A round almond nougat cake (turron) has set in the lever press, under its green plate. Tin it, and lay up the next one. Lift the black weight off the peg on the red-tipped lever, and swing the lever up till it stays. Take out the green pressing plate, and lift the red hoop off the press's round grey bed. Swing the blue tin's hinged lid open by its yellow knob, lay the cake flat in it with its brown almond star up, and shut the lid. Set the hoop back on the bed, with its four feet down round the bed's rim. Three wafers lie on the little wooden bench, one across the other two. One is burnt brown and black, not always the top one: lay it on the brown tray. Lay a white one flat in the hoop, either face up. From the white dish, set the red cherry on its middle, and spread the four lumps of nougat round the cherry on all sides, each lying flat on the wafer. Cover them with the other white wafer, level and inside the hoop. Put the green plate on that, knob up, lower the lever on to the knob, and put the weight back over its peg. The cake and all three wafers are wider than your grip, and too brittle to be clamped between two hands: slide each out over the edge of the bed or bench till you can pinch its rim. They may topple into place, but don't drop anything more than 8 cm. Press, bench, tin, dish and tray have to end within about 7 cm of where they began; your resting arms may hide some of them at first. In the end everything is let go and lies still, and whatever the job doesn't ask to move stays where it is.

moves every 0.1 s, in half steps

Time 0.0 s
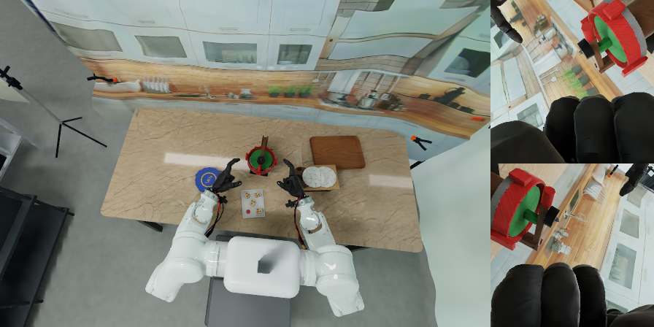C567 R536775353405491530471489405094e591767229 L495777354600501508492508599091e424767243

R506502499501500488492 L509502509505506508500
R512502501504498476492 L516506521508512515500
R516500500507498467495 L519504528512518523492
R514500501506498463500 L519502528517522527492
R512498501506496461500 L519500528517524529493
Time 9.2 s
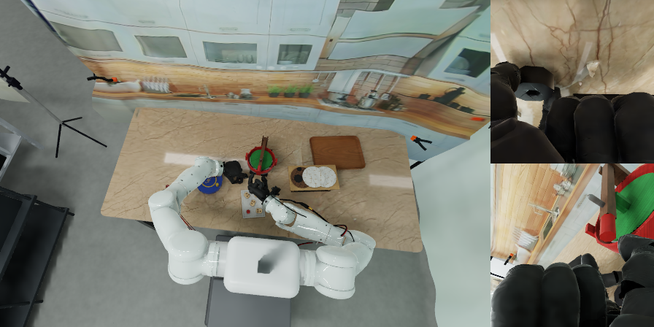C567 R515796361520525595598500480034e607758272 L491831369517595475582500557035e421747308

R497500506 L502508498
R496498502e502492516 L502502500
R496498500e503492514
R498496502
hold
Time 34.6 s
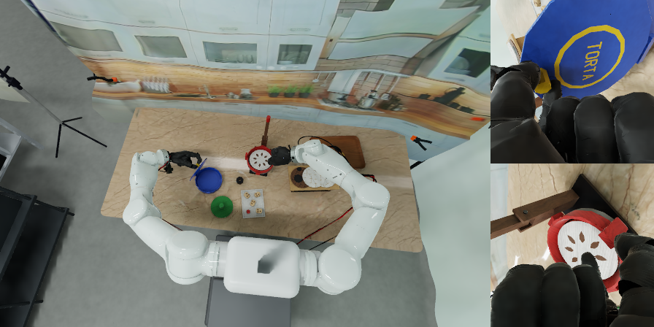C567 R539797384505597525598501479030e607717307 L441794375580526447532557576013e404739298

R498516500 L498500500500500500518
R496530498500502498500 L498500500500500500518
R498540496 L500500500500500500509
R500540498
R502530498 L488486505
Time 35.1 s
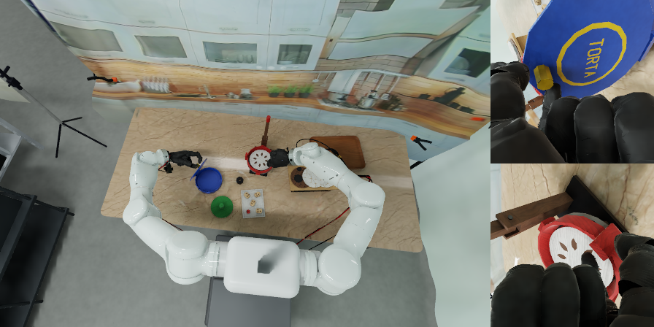C567 R539804384506597525598500478030e605720308 L440793375580526447532557576025e404739298

R502520498 L477470512
R500510500500500500471 L484454518492490497510
R500504500500500500471 L495448515482480496510
L506456503480476496511
L512466497478476496508
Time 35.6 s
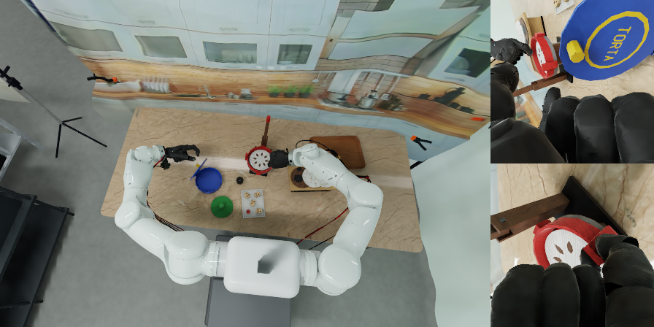C567 R539805384506597525598500478006e605721308 L439782379589517457523565572038e399734295

R500484500 L511482491484486500506
R500472500 L505492493492494501500
R502466500 L504496496494496499500
R502474502 L502498498
R502476504 L502498498498496500500
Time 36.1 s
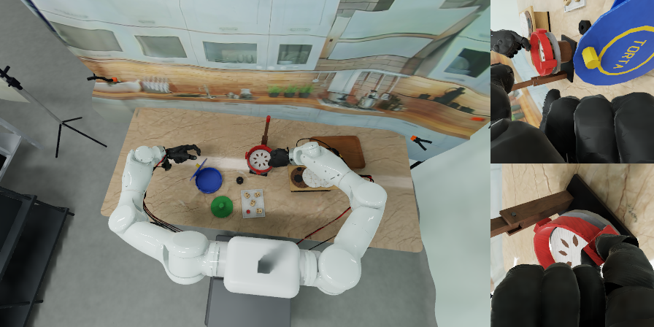C567 R538801384506597525598500479006e606719307 L441780378591513461519570569042e396732291

R500478504 L502498498
R500478504 L502500496496498500500
R502480502 L502500498
R502480502 L502498500498498500500
R502480504 L502498500498496500500
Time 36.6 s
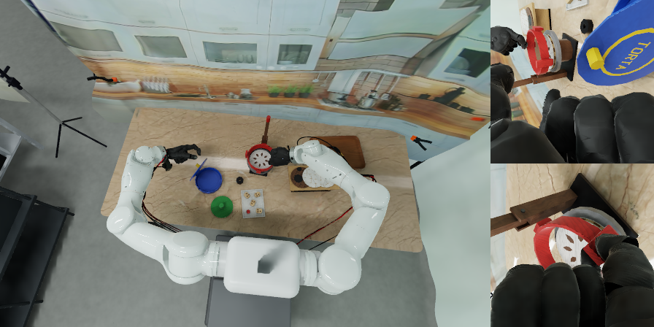C567 R538797384506597525598500479006e607717307 L441779378592513463517571568042e395731290

R500484504
R500490504 L500502496
R500494502
R502496502
R502496502
R502496502
hold
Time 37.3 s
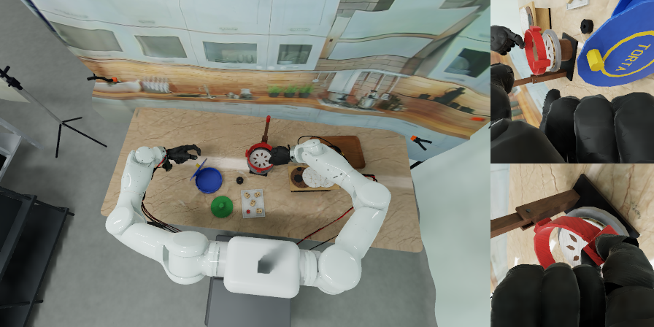C567 R539795384506597525598500478006e608716306 L441779378592513464517572568042e395731289

hold
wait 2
R505482487 L516500498494494499508
R511466473498502500497 L532500499488488497508
R528466461500506500497 L536500495486486497510
R542474452502508502497 L531498493483484496507
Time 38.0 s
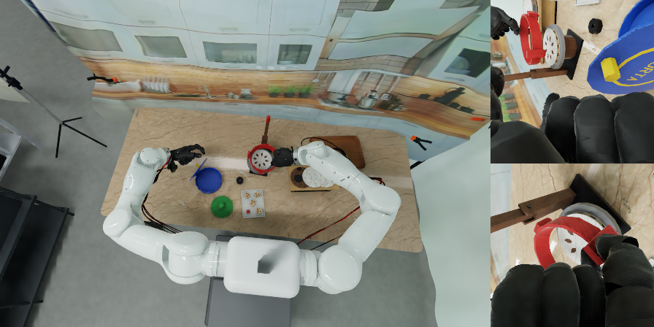C567 R542790378506597524597500476006e614714301 L447778378596507472512577563053e393730286

R547482447500508502497 L527496491484484498500
R554488457500506500497 L527492491484486498508
R563494464500506500497 L527486493486484497507
R569500465500508500497 L528484495486484497500
R542502480 L516492494490492499500
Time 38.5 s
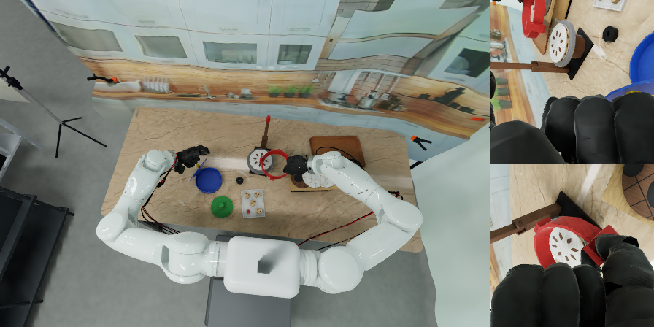C567 R556788368507597524595500470006e625711288 L453776377599502486506585553060e390726282

R543502492500506500497 L514488495490492499507
R560502496500506502497 L516482498486484497507
R578506496500508500497 L522476496486484497500
R552506499500506498497 L514488495492492499500
R549502505500506500497e508508479 L514494497492492499507
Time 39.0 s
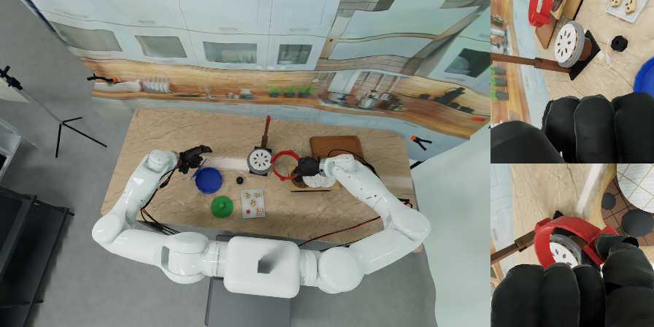C567 R569788367507597524594501466006e629710281 L457772377600499498502590544068e389723280

R561502508500506500497e508508479 L516500498488486497507
R577506511500510500497 L522498496486484497500
R549504505500506500497 L514500495492490499500
R543502506500506500497 L508502495496496498500
R545500504 L504506500496496498500
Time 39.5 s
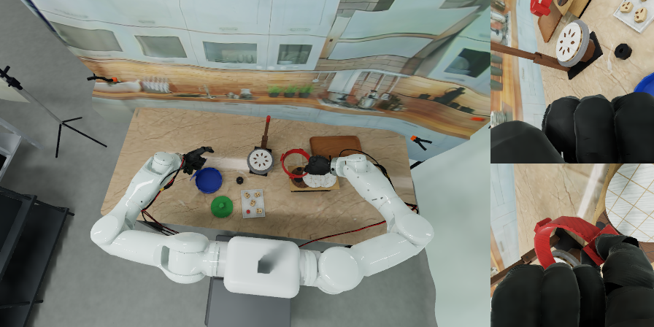C567 R582788369508597523592502462006e630711278 L460772377600497508500593536073e388723279

R551502505500506500497 L506508499496496500500
R541502504500506500497 L508506499
R530502503 L506504497498498498500
R520502502 L504502500
R518500500 L504504500498498498505
